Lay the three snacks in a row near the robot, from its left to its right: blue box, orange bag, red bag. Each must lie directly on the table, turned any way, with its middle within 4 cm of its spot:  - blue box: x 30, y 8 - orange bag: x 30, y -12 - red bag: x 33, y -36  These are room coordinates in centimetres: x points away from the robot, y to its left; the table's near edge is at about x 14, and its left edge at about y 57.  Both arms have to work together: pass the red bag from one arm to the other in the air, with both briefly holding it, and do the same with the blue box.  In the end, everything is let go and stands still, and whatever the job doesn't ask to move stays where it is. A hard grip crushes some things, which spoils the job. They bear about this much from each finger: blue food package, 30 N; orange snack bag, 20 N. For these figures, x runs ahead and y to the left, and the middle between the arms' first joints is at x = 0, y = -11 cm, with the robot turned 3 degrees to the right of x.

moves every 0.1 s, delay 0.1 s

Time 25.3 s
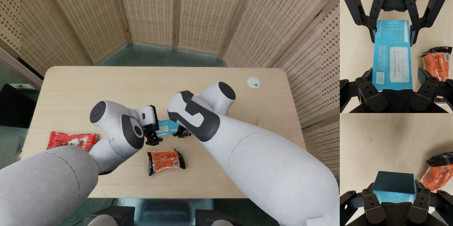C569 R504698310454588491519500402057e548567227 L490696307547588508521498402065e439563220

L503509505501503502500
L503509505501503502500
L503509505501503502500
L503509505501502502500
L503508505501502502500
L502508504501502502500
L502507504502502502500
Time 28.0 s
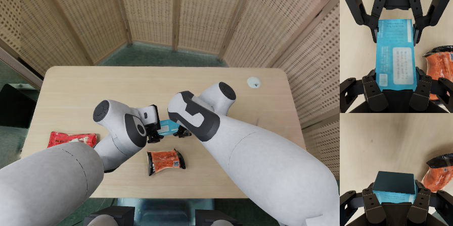C569 R505698310454589492518500402057e547567227 L490698308546588508519499402058e441564223

R498498499
R498498499
R498498499
R498498499
R498498499
R498498499
R498498500
R498498500
R498498500
R499498500
R499498500 L500499501501500500505
R499498500 L500499501501500500505
hold
L500498502
R504501501 L500496502
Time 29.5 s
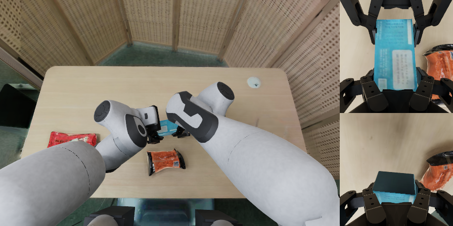C569 R503698310454589492519501402057e547567227 L490699307546589508518499402063e441564223

R504501501 L499496502
R504501501 L499496502
R504501501 L499496502
R504501501 L499496502
R504502501 L499496502
R504502501 L499496502501499499494
R504502500 L498496502500499500494
R504502500 L498497501
R503502500 L498497500
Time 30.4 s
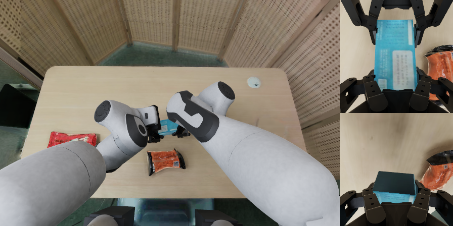C569 R504697310454588492518500402057e547567227 L491699308546589509519500402058e441564223

R503502500 L498497500
R503502500 L498498500
R503502500 L498497500
R503502500 L498497500
R503502500 L498497500
R503502500 L498497500
R503502500 L498498500
R503502500 L498498500
R502502500 L498498500
R502502500 L498498500
R502502500 L497498500
R502502500 L497498500
R502502500 L497498500
R502502500 L497498500
R502503500 L497498499
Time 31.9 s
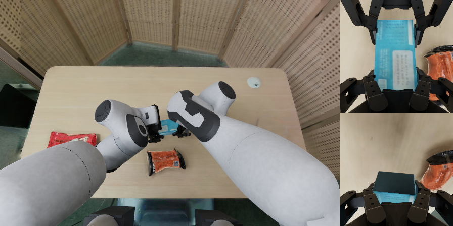C569 R504697310454588492518500402057e548567227 L491698308545589508518500402058e441564223

R502503500 L497498499
R502503499 L497499499
R502503499 L498499499
R502503499500499499528 L498499499
R502503499500499499528 L498499499
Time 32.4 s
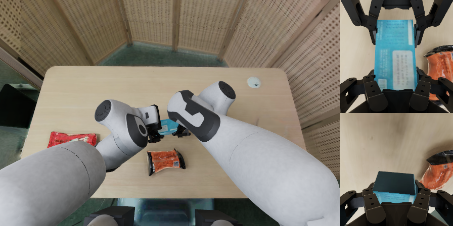C569 R504697310453588492518500402061e548567227 L491698308545589508519500402058e441564223

R502503499500499499524 L498499499
R500503498500499499515 L500499497
R497503497500498499506 L503499496
R496503497 L505499495
R496503497 L505499495
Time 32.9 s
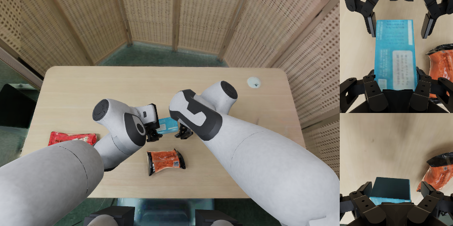C569 R505697311453588492518501402085e548567227 L489698309545589509520500402058e441564223

R496503497 L505499495
R496503497 L505499495
R496503497 L505499495
R497503497 L505499495
R497502498 L505499496
R498501499 L504500497
L502500498
hold
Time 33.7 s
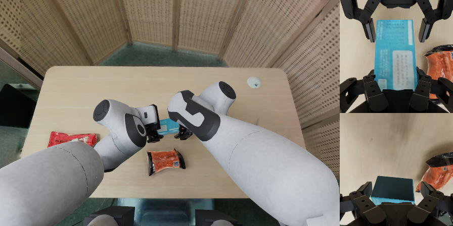C569 R504698310454588491519500402085e548567227 L490698308545589508519499402058e441564223

R500499500
R503493501
R506487502
R512476503
R518465504
R527458503
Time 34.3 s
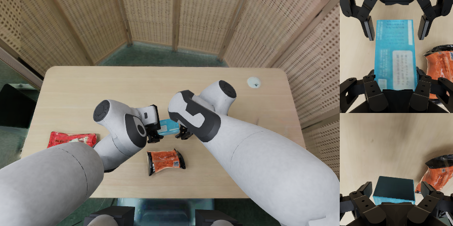C569 R506696310455589491521501402085e549566225 L490698308545589508519499402058e441564222

R535456502 L499501500
R530464500499503501500
R534471498499503501500 L493502497501501499500
R537476496 L488503494
R541479495 L485504492
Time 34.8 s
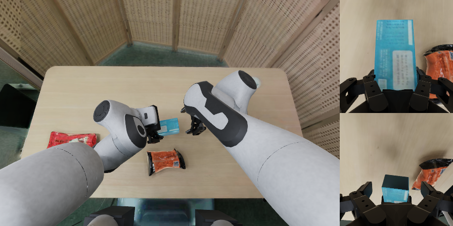C569 R518685312455589492520501402085e553564219 L489698307545589508519499402058e440564222

R543480495 L475506487501503499500
R543481494 L467508482501504499500
R537482495 L464508481501504499500
R528485495 L461508479502505498500
R519487496 L460507477502505498500
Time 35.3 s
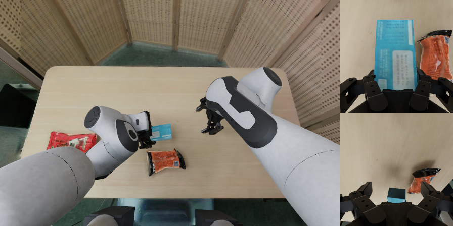C569 R533681311455589492518500402085e556563215 L479702300544589506516498401058e437563220

R514488496 L458508476502505498500
R509490497 L469504482502504497500
R506491497 L468505482502505497500
R504492498 L467505481502505498500
R503492498 L461507479502505498500
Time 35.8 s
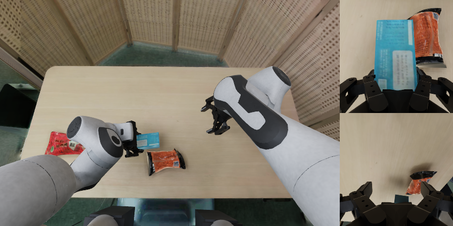C569 R536680311455589491518500402085e557563214 L466706292545589504512498401058e432562216

R503492498 L468506483502505499500
R503492498 L467506482502505499500
R503492498 L465506481502506499500
R503493499 L460508478502506499500
R502494499 L467506483502505499500
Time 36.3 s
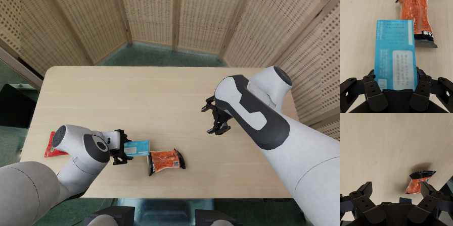C569 R536679310455589491519500402085e557562214 L455709285545589502508498400058e429562214

R501497500 L466507483502505498500
L467509482502506498500
L468509484502505499500
L471514486502505499500
L475517489502504499500
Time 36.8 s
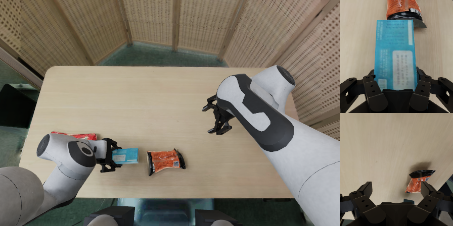C569 R537678310454589492519500402085e557562213 L444712278546589501505498400058e427562214

L482515493501504500500
L487518497
L491520501
L492521503
L493518505
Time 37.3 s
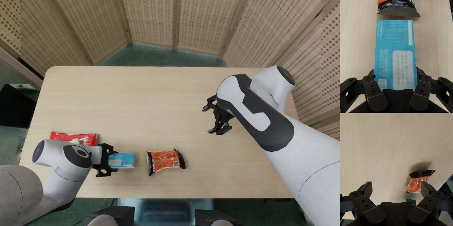C569 R537678310454589492519500402085e557562213 L441717274547588500503499400058e427562217

L494516507
L496515508
L497516509
L498516508
L498516507
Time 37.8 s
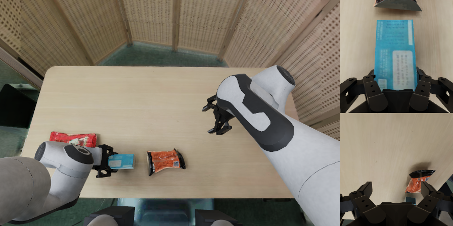C569 R537678310454589492519500402085e557562213 L440720274547588500503499400058e429563223

L498515507
L498512507
L498510507
L498508507
L498507507
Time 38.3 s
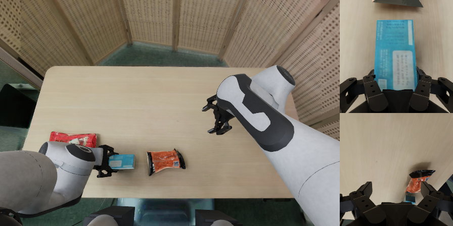C569 R537678310454589492519500402085e557562213 L440722274547589500503498400058e431564226

L499507507
L499507507
L499507507
L499507506
L499506506
L498506505
L498505504
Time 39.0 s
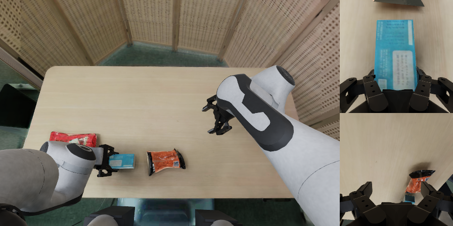C569 R537678310454588491519500402085e557562213 L440723275547589500502499400058e431565227

L499504504
L499504504
L499504504
L499504504
L499504504
L499504504
L499504503
L499503502
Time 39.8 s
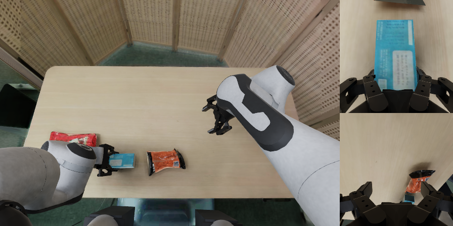C569 R537678310454589491519500402085e557562213 L440723276547589500502499400058e432565228

L499502501
hold
hold
hold
hold
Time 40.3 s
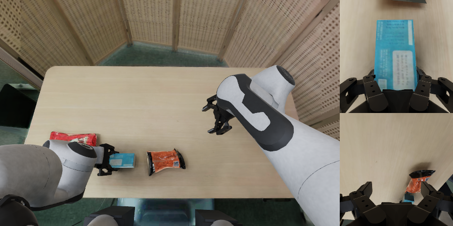C569 R537678310454589492519500402085e557562213 L440724276546589500501499400058e432565230

L500499500501500499527
L500499500501500499527
L499499500500500500525
L499500500500500500517
L498500500500500500509
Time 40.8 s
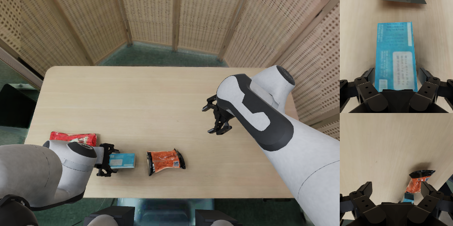C569 R537678310454589492519500402085e557562213 L440724276547588500501500400084e432565230

L498500499
hold
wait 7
L499499499
hold
L498495499
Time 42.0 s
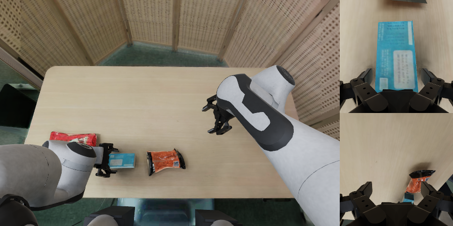C569 R537678310454589492519500402085e557562213 L439724276547588500501500400085e431565228

L496490499
L490480500
L486469502
L479457507500497501500
L475450510501496502500
L471453514502496503500
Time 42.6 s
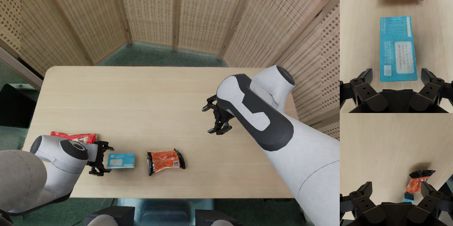C569 R537678310454589492519500402085e557562213 L432717278544590497498498400085e427564222

L469460516502496504500
L473470514501496504500
L469482516500497505500
L465490518499498505500
L462495519499498506500
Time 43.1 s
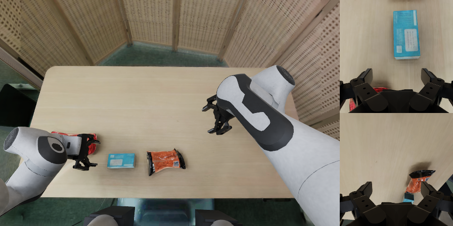C569 R537678310454589492519500402085e557562213 L419707284540592501500501400085e422562211

L457500520498498506500
L455503521498498507500
L454505521497499507500
L452507521498500507500
L453507521498501507500
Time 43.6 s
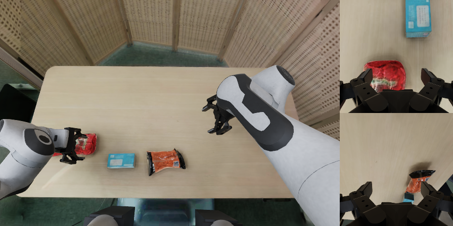C569 R537678310454589492519500402085e557562213 L404707290534594502503501400085e422563218

L455507520498501507500
L466505516498502505500
L471504515498502504500
L476503513498502504500
L478502512499501504500
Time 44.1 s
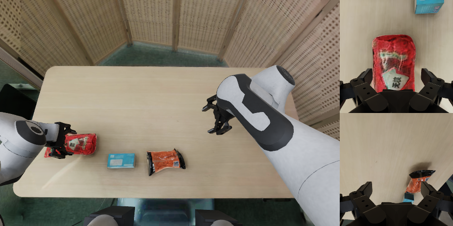C569 R537678310454589492519500402085e557562213 L390709295528596501503500400085e421565227

L480501511499501504500
L483500510499501503500
L485499509
L487499508
L488499508500501502500
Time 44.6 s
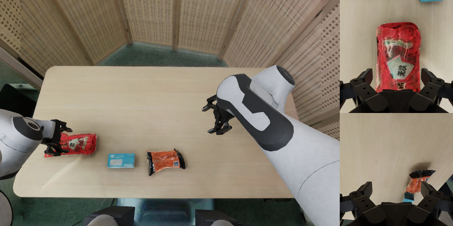C569 R537678310454589492519500402085e557562213 L386710297526596501503500400085e421567231

L488499508
L490499508500501502500
L493498507
L496498506
L497497505
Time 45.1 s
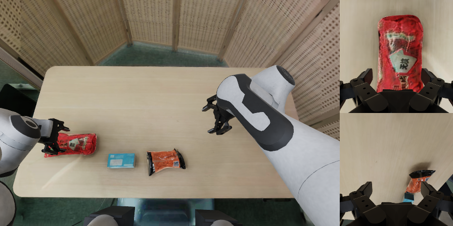C569 R537678310454589492519500402085e557562213 L383710298525597500502500400085e421567233

L498497505
L498497505
L498497505
L498497505
L499497504
L499497504
L499498502
hold
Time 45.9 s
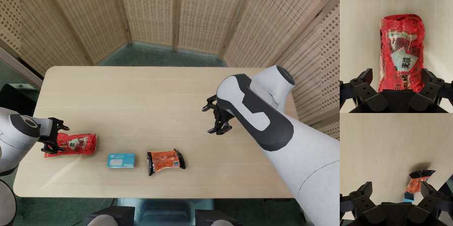C569 R537678310454589492519500402085e557562213 L382710299525597501502500400085e421568233

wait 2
L501501499
L503503498
L505509495
L507514493500502501500
L509519492
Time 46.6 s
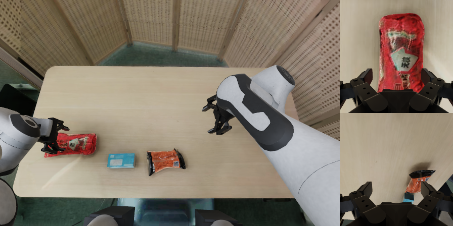C569 R537678310454589492519500402085e557562213 L382711298525597499501499400085e421568235

L510523492
L507526496
L504527498
L502527500
L500526501502499502500
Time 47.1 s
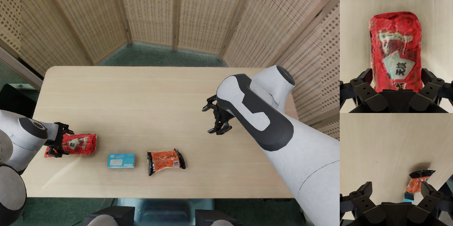C569 R537678310454589492519500402085e557562213 L385719296526597498499498400085e421570240

L499522502502499502500
L498521502
L496519501501498503500
L493517500501498503500
L484515499500495503500
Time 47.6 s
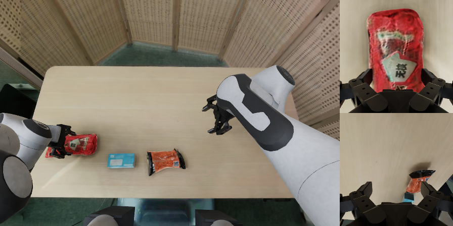C569 R537678310454589492519500402085e557562213 L385722296527596499500499400085e420572243

L475514498500493503500
L462514495500490503500
L453514493500488503500
L448514490499487503500
L447514489499487502500
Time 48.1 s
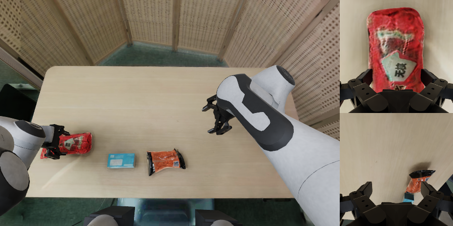C569 R537678310454589492519500402085e557562213 L373722295525597503511501401085e417574244

L448514489499487502500
L449514490499487501500
L450513490499487501500
L450513491499487501500
L450513492499487501500
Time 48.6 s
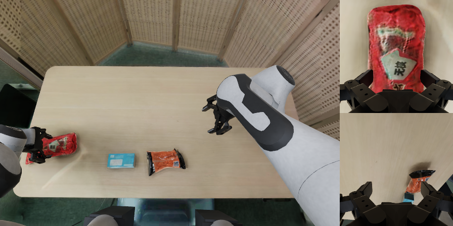C569 R537678310454589492519500402085e557562213 L357723292524597507524501403085e411577247

L451512492499486500500
L464512495498489500500
L467512496498490500500
L471511497498490500500
L472511498499489501500
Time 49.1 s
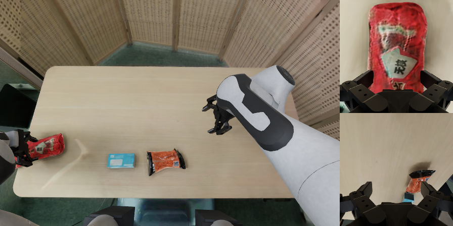C569 R537678310454589492519500402085e557562213 L343723290523597509534500406085e405580249

L477510498499491501500
L480510498499491501500
L482509498499492500500
L484509499499492500500
L485509499499492500500
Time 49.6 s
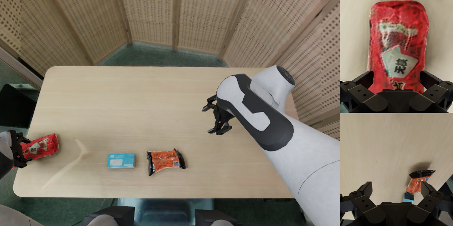C569 R537678310454589492519500402085e557562213 L336724289523597510539501408085e403583250

L485509499499492500500
L489508500499493500500
L489508500499493500500
L488508500499493501500
L489508500499494501500
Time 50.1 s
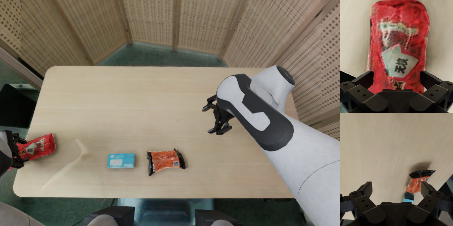C569 R537678310454589492519500402085e557562213 L333724288522597510542500409085e401584251

L491508500499494501500
L494508500499495500500
L496508500499495500500
L496507500499495500500
L496507500499495501500
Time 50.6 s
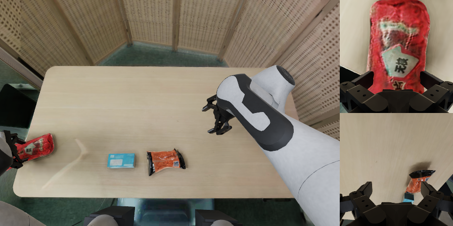C569 R537678310454589492519500402085e557562213 L332724288522597510543500410085e400584251

L496507500500495501500
L496507500500495501500
L496507500500495501500
L497503500499495501500
L497500500499496501500
L498491500499495500500
L498482500499495500500
L497475499499492497500
L495470499499489495500
L491473498499484492500
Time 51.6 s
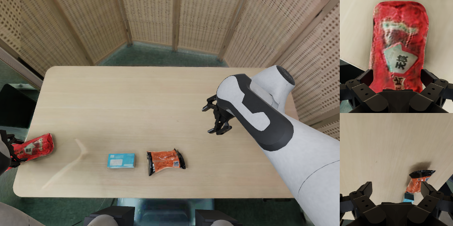C569 R537678310454589492519500402085e557562213 L330720287524596511547498412085e400584250

L488477497499480489500
L484483496499477487500
L480487496500475485500
L476492496499474484500
L474497499499474483500
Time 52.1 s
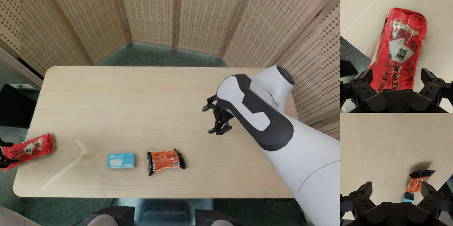C569 R537678310454589492519500402085e557562213 L325713284536592517566489425085e395585247

L473501500498475483500
L472505502497476482500
L472507503497477481500
L471509504496478480500
L470510504496479479500
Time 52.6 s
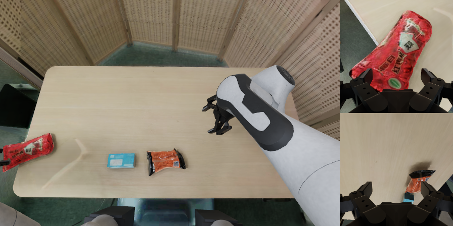C569 R537678310454589492519500402085e557562213 L316712280550583526578469446085e383594247

L470510504496479479500
L474511505495480479500
L477512506494480479500
L483514509493481478500
L487514511493482477500
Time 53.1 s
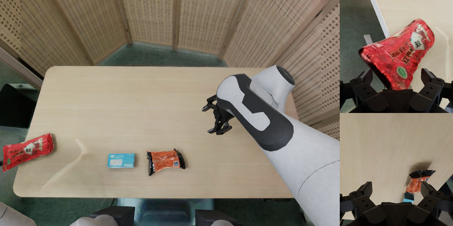C569 R537678310454589492519500402085e557562213 L309716277564570534577446467085e369608243

L490515512493483477500
L491515512492483477500
L493513512492484477500
L495511512491485477500
L499508513491486477500
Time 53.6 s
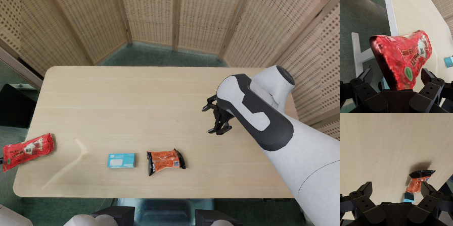C569 R537678310454589492519500402085e557562213 L310722278575553540562423487085e360623239

L501506514490487476500
L504504516490488476500
L506503516489488476500
L506502515490489478500
L505501514491490480500
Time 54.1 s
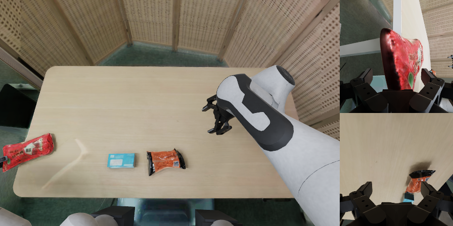C569 R537678310454589492519500402085e557562213 L314725280583535544537407504085e356636234

L501499513493492484500
L499497512495493488500
L495494510496495493500
L494492509498496496500
L493488509499496498460
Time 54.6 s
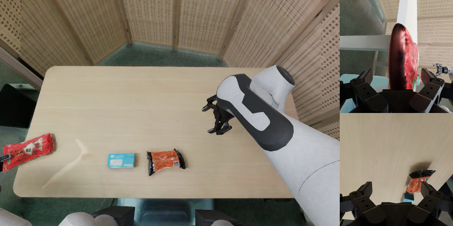C569 R537678310454589492519500402085e557562213 L317727281585527546524404512083e355642232

L493486509499496498460
L493483509499496498460
L494480509500496498460
L493479508500496499460
L494481509499496499460
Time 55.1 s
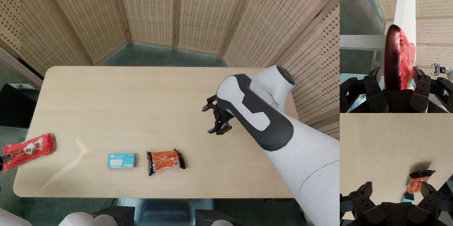C569 R537678310454589492519500402085e557562213 L316724281585526546523403512047e355641232

L494484509499496499460
L495488508499496500462
L496490508499496500468
L496491508499495500469
L496492508499495500469
